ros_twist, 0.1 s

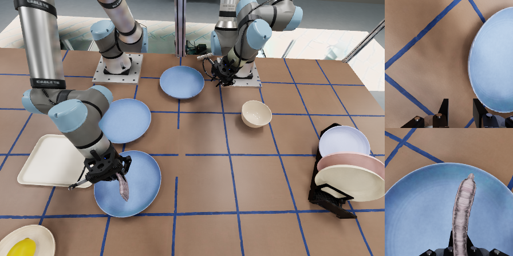R 678 -199 86, 33 19 -92, 50 -87 0, 6. L 223 179 137, -24 -27 -93, -62 -70 36, 31. Camera 813 17 707, -50 6 -87, 2 100 6

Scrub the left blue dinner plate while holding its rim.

right_twist: {linear: {x: -0.005, y: 0.008, z: 0.001}, angular: {x: 0.00, y: 0.00, z: 0.00}}
right_gripper: {position: 0.000}
left_twist: {linear: {x: 0.000, y: 0.000, z: 0.000}, angular: {x: 0.00, y: 0.00, z: 0.00}}
left_gripper: {position: 0.031}
